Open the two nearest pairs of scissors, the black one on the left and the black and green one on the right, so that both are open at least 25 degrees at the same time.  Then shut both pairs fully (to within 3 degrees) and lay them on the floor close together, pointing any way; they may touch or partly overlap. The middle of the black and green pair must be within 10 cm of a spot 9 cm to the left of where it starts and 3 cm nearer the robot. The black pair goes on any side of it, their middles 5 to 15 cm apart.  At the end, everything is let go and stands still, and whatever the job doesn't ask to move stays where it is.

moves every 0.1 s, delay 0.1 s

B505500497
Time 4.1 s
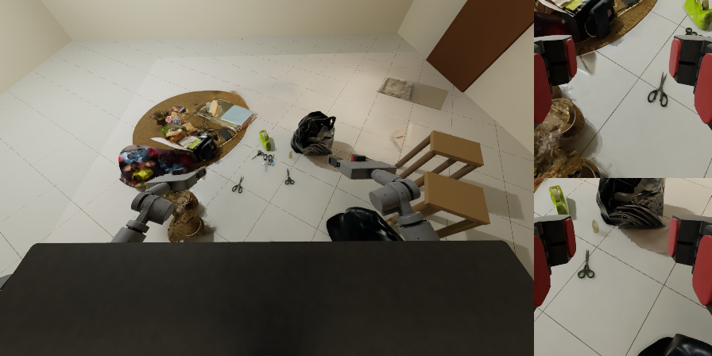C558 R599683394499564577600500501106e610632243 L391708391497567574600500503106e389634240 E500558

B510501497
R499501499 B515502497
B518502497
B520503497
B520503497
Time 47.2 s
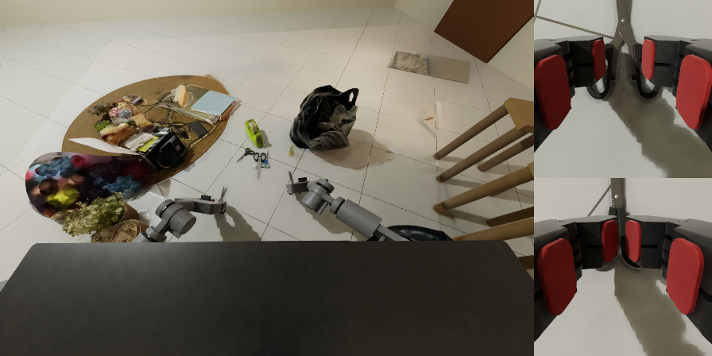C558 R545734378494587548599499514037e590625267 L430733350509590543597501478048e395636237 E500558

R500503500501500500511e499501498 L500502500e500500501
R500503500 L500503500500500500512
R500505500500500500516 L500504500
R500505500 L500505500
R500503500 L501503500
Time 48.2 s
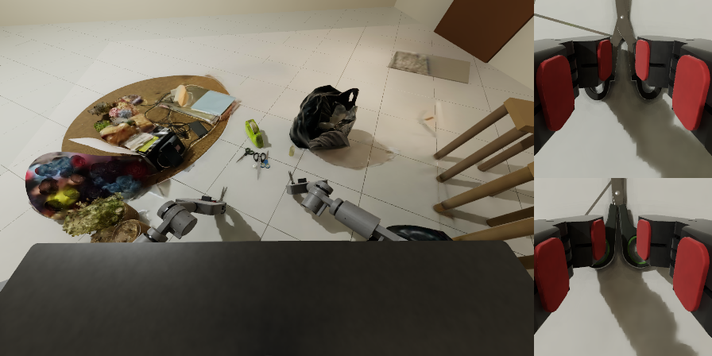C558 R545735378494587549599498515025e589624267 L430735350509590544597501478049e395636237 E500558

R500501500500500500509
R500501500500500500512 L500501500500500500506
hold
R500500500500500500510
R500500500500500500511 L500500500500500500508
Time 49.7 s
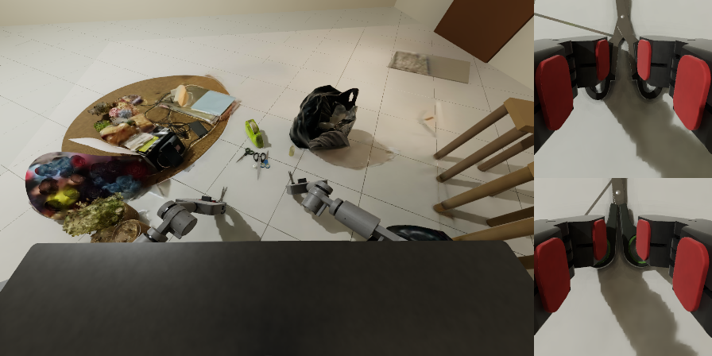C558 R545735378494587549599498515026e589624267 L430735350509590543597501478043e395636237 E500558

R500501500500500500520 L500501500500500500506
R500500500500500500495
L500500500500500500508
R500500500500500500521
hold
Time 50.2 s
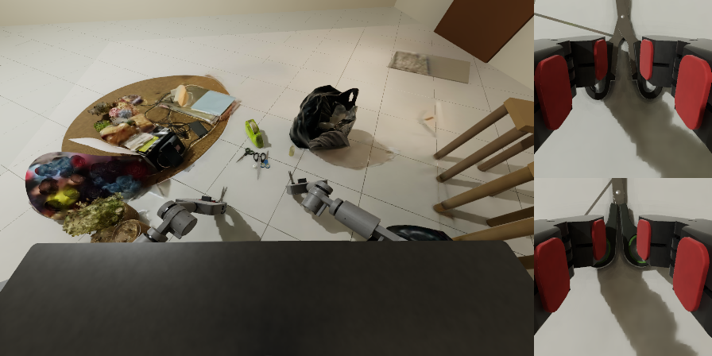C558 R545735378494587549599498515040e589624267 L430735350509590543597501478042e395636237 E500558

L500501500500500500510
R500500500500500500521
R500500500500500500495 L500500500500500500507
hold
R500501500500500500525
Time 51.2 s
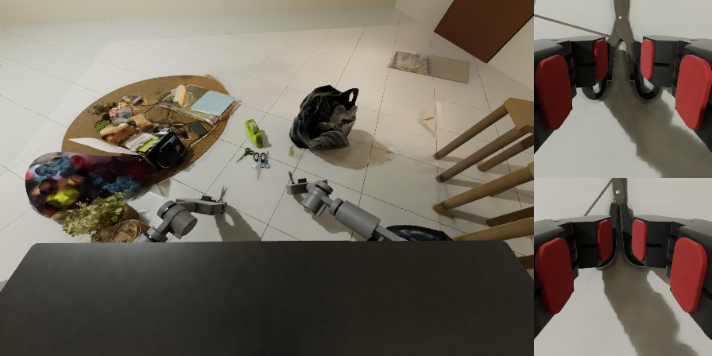C558 R545736378494587549599498515024e589624267 L430735350509589544597501478043e395636237 E500558

R500500500500500500522 L500500500500500500509
hold
R500500500500500500510
R500501500500500500514 L500500500500500500505
hold
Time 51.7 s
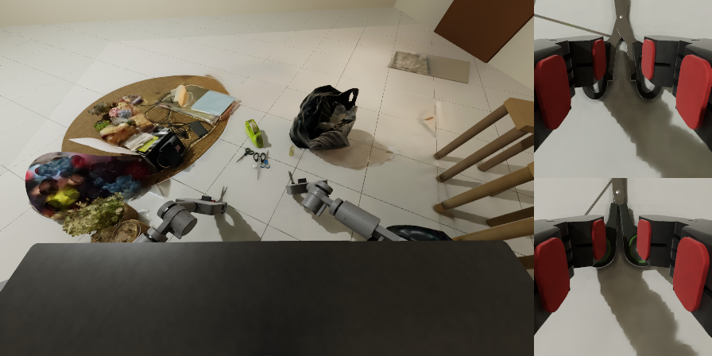C558 R545735378494587549599498515033e589624267 L430735350509590544597501478042e395636237 E500558

R500500500500500500510 L500500500500500500509
R500500500500500500512
hold
R500496500500500500520 L500497500500500500518
R500492500500500500519 L500492500
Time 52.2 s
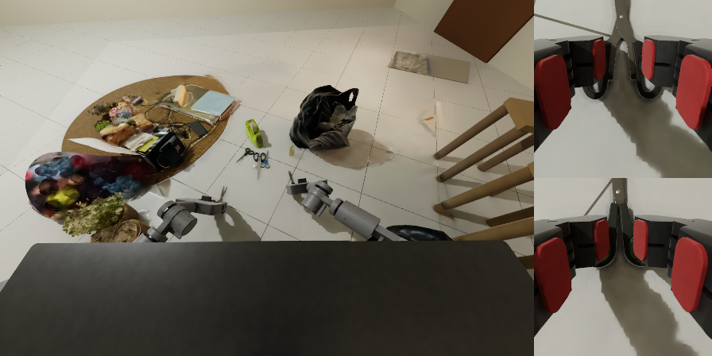C558 R545735378494587549599498515041e589624267 L430735350509590544598501478049e395636237 E500558

R500490500 L500490500
R500489500500500500520 L500489500500500500509
R501491499e508500503 L500491500
R500493500500500500512e508500503 L500493500500500500506
R501497500500500500540 L500496500500500500540
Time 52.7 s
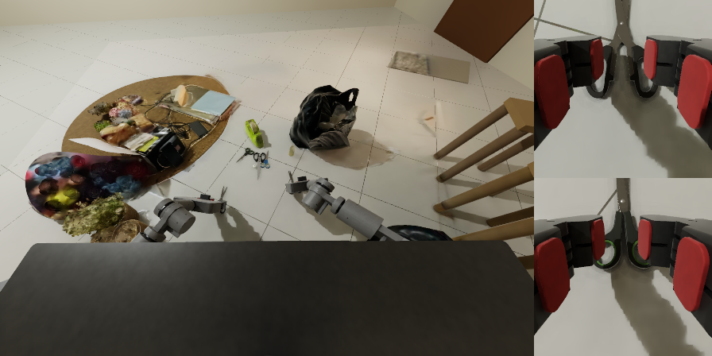C558 R544730377493587549599499515047e591625267 L430730350509590544598501478054e395636237 E500558

R500498500500500500540 L500498500500500500540
R500499500500500500540 L500499499500500500529
R500500500500500500523 L500499499500500501513
R500500500500500500507
R500499500
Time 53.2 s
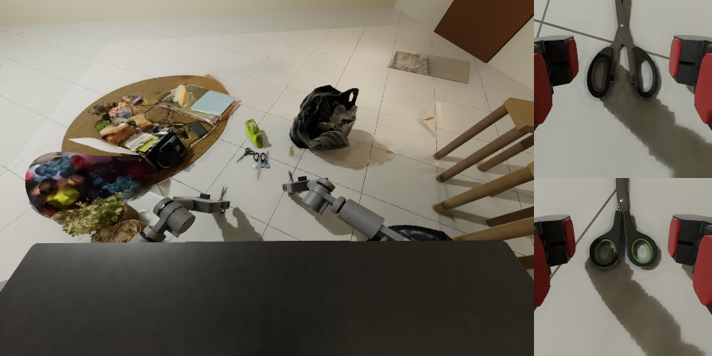C558 R544730377493587549599499515106e592625267 L430729350508590544598502478106e395636238 E500558

hold
L500500500
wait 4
R500500505 L500500505 B496501500
R500500509 L500500510 B491501500
R500499512 L500500512 B487501500
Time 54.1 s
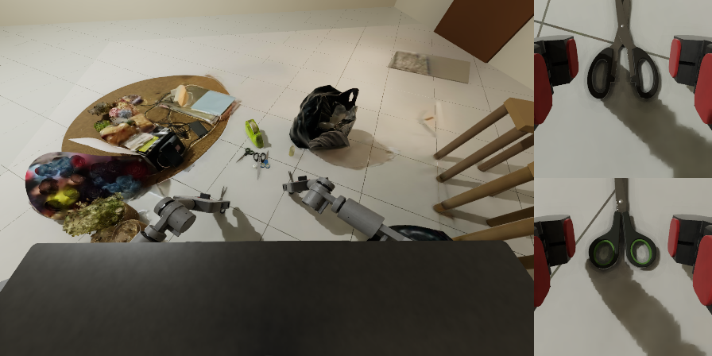C558 R545730378494587549599499515106e591624268 L430729351508590543598502478106e395636238 E500558

R500500512 L500500512 B482501500
R499500512 L500500512 B481502500
R499500507 L500499507 B485502500
R499499502 L500499503 B489502500
L500500500 B494501500
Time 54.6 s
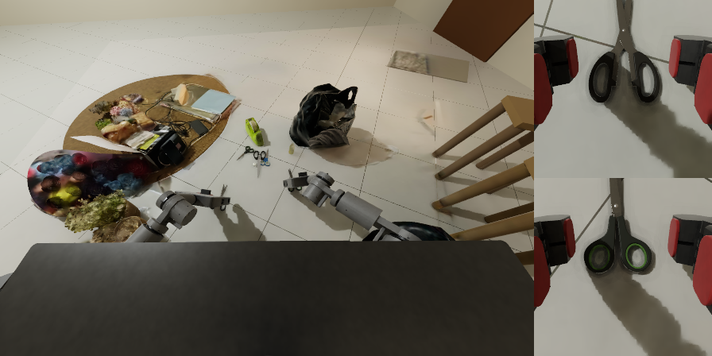C558 R544729384494587549599499514106e589622273 L428729356508590544597502478106e394635245 E500558

hold
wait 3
R499500500
R498499499500499500500 L500500499501501499500
R497497499500498500500 L500499498502501499500
R497497499500497500500e509499504 L499499497502500499500
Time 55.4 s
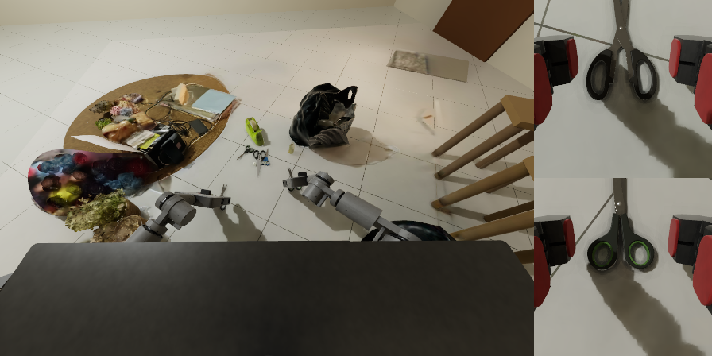C558 R542728384493587549599499516106e589622273 L429728356509589544597501477106e394635244 E500558

R499501499e509498505 L499502498
R502503499 L500503499
hold
hold
hold
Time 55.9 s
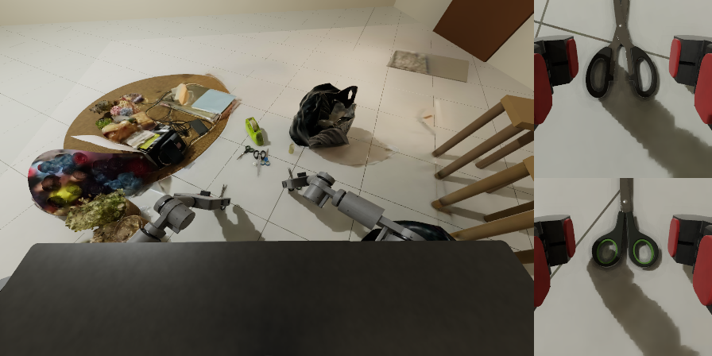C558 R542729383492587548598499518106e590620275 L429729356510589545597501477106e393635242 E500558

R499500500498501500500 L499499501
R500500500497501500500
R500499501495500499500 L500498500
R498499501493500499500 L500498500499499501500
R498500502496500500500e496486517 L499501501
R498503500e502493509 L500504501
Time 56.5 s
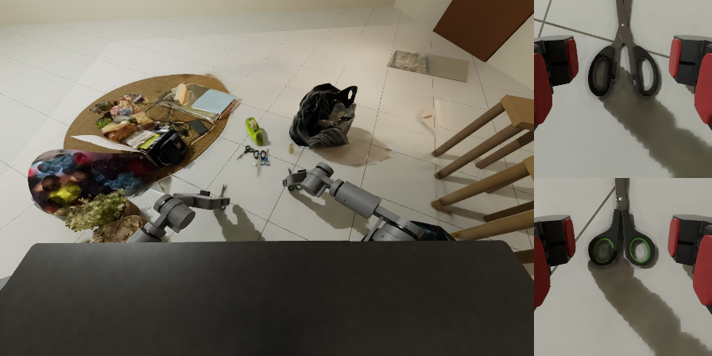C558 R543728384494590543599499517106e588617280 L428729356509589545597502478106e393635242 E500558

R500506498 L500505500
R501505500 L500504500
R500504500 L500503500
R499504499 L500503500
R499502500 L500502501
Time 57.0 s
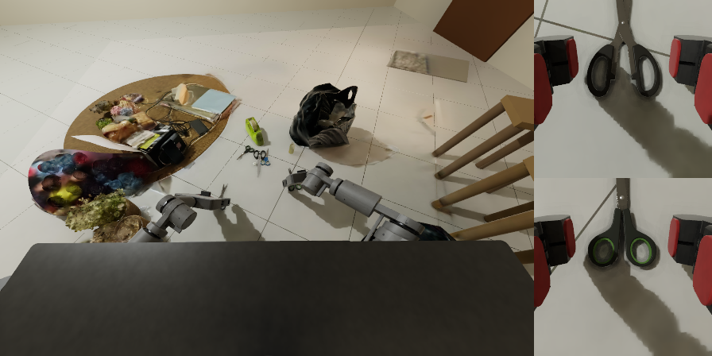C558 R543730384494591542599499517106e588615281 L428730356509589545597502478106e394635242 E500558

Re501496505
Re501497504
hold
hold
hold
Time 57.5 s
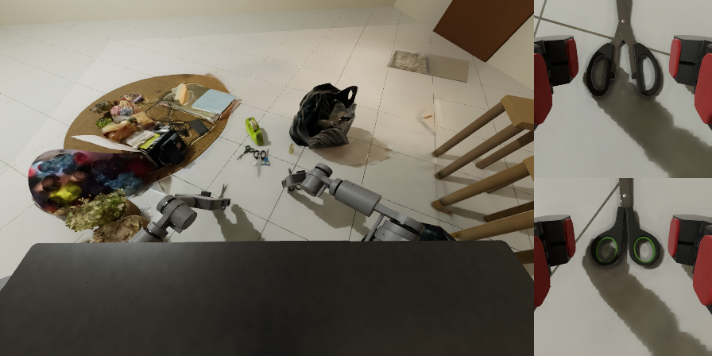C558 R543731384493591542599500517106e588615282 L428731356508589545597502478106e394635242 E500558

hold
hold
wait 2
R502503501500501500460 L500502501500500500460
R503505503500501500460 L500503502500500500460
R502504503500500500482 L500503502501500500495
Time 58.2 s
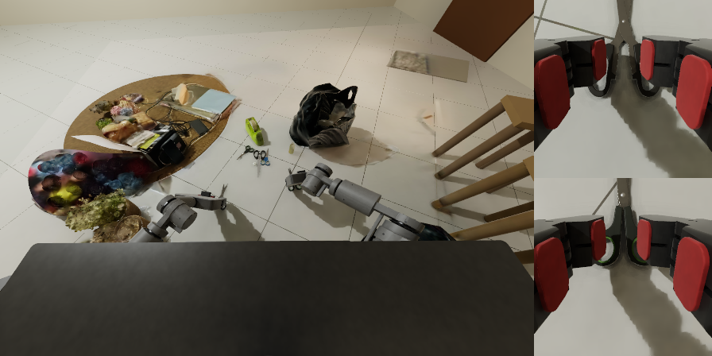C558 R544732384494591542599499516057e588615282 L428731356508589545597502478057e394635242 E500558

R500503501500500500465 L500503501500500500478
R499503500500500500515 L500503501500500500514
R499503500 L500503500
R500504500e502496505 L501504500500500500505
R499504500500500500518e502495506 L500505500500500500506
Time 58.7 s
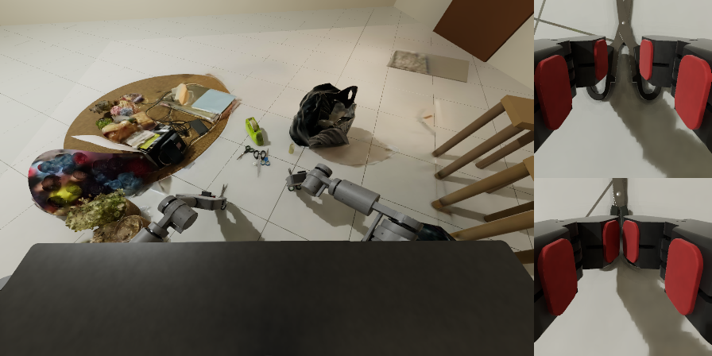C558 R544733385494591542599499516027e587614283 L428733357509589545597502478048e394635242 E500558

R499505500 L500505500
R500505501 L500504500500500500509
R500504500500500500517 L500504500
R500503500 L500503500
R499502500 L500502500500500500507
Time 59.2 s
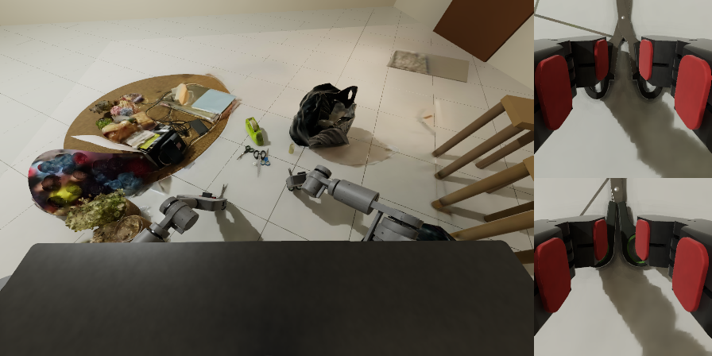C558 R544736385494591542599499516012e587613284 L429735357508589545597502478051e394635242 E500558

R499502500500500500521 L500502500
R500501500500500500505 L500501500500500500513
R501500499500500500512e506498504
R500499499500500500512e507498505 L500500500500500500508
R500498499500500500511 L499500499500500500506
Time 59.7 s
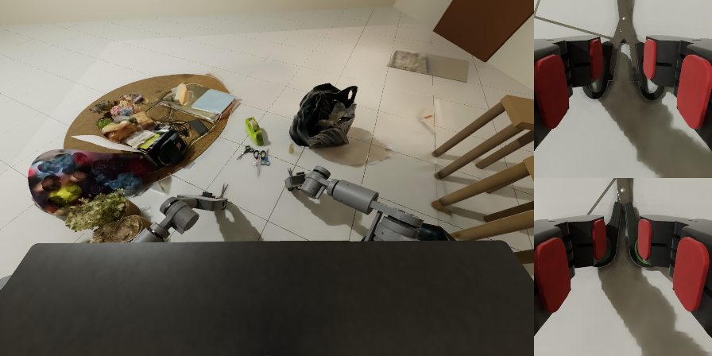C558 R543736384494591542599499517048e587612284 L428735357509589546597502478055e394635243 E500558

R501499499500500500513 L500500499500500500506
R501500499500500500523 L500500499500500500508
R500499499500500500510 L500499500500500500505
R501499499500500500525 L500500500500500500507
hold
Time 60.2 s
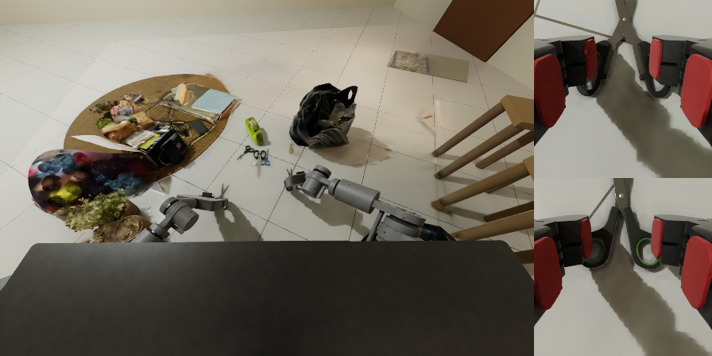C558 R543734385493590542599499517064e589612285 L428735357508589545598502478066e394635242 E500558

R500501499500500500514 L500500500500500500505
R500498500 L500496500
R500495500500500500506 L500493500
R501493499500500500515e508496506 L500492500500500500506
R501492499e509495507 L500492500
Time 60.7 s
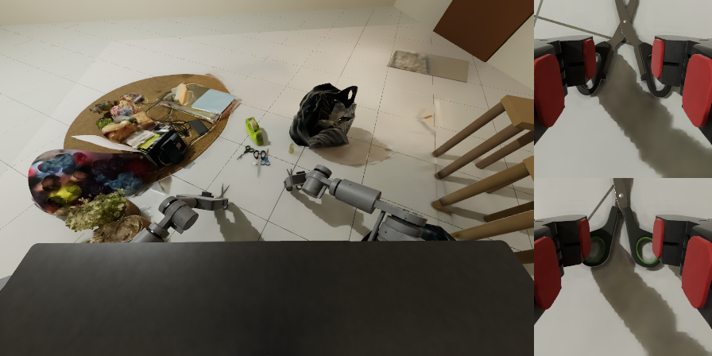C558 R543733384493591542599500517062e590612285 L428733357508589545598502478065e394635242 E500558

R501494499499500500540 L500494499500500500540
R501497499499500499531 L500496499500500500538
R500499499500500499519 L500498500500500500516
R501500499 L500499500
hold
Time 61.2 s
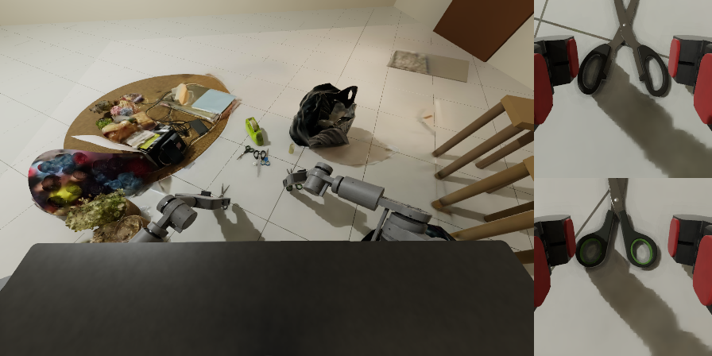C558 R544731385494591542599499516106e592611287 L428731357509589545598502478106e394635242 E500558

hold
hold
hold
hold
hold
hold
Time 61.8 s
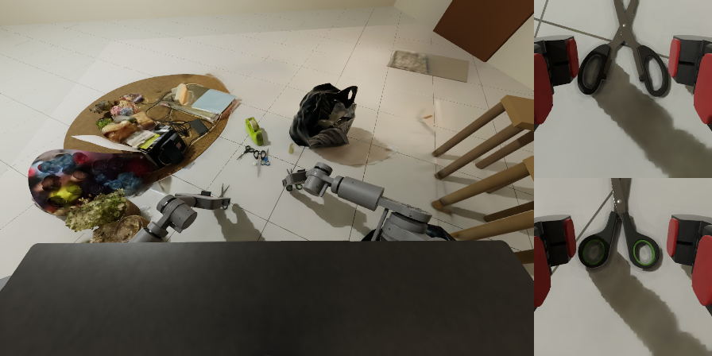C558 R543730385494591542599499517106e592611287 L429731357509589545598502478106e394635242 E500558

R498503499500501500460
R496506498500503500460
R498505499
R498503500500500501482
R500503500500500500491
R499503500500500500523
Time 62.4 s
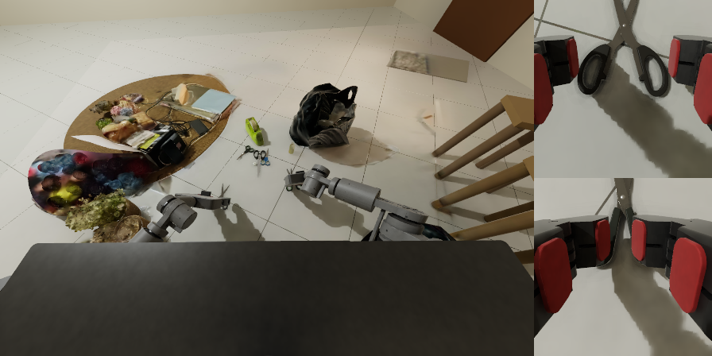C558 R542732384495591542599499514045e590611286 L429731357509589545598502478106e394635242 E500558

R500504500
R500504500500500500516
R499505500
R499505500500499500510e500497503
R499504500500499500509e501497504
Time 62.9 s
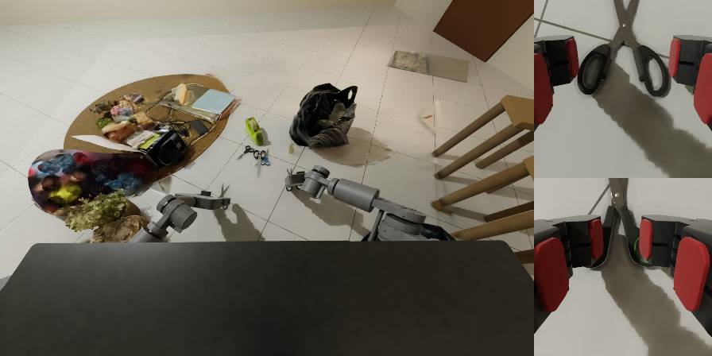C558 R543735384495591542599499514053e589611286 L429731357509589545598502478106e394635242 E500558

R498503500
R500503500500501500522
R500503500
R500501500500500500524
R500500499500499500506
